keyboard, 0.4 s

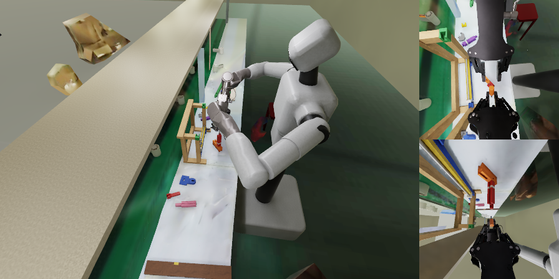R 68 692 841, -17 52 -84, 98 1 -19, 28. L 57 720 789, 9 85 51, 98 1 -19, 13. Camera 906, 0 71 70, 100 0 0

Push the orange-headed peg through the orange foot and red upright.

R> a2 f7 s12 x1 L> x13
